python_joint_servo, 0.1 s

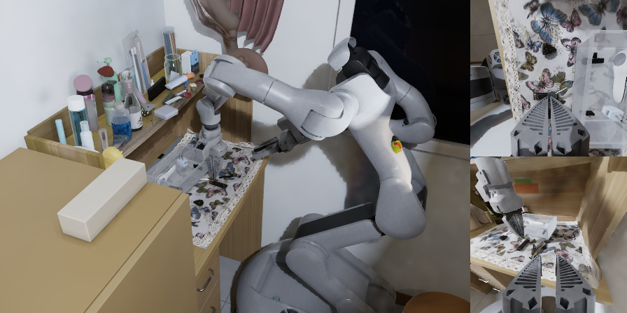R joints -113 3 4 -156 -9 -32 22, 346 -182 91, 82 21 -53, 25 -97 -1, 38. L joints -60 5 134 -89 102 -39 29, 467 -14 57, 0 -8 -100, 99 -11 1, 2. Camera -124 1236 1090, 31 -77 -56, -93 -37 0
right.servo_j([-1.977, 0.049, 0.068, -2.716, -0.156, -0.563, 0.384])
right.gripper.move(0.038)
left.servo_j([-1.055, 0.083, 2.339, -1.553, 1.778, -0.674, 0.510])
left.gripper.move(0.002)

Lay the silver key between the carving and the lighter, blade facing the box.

left.servo_j([-1.091, 0.126, 2.402, -1.623, 1.937, -0.522, 0.591])
left.gripper.move(0.000)
